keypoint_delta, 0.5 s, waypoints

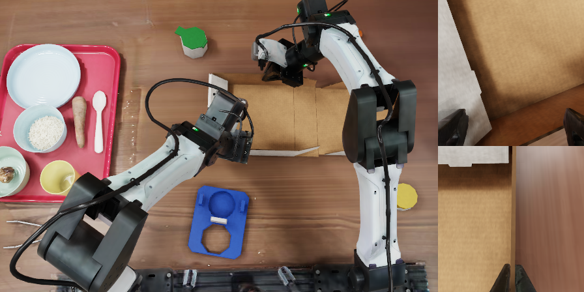R 112 863 437, -57 82 -2, 3 5 100, 2. L 26 842 265, 33 90 29, 92 -23 -32, 70. Camera 905, -1 96 29, 100 1 0

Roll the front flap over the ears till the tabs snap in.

R500500500500500504499500495 L477493514471509503526497478
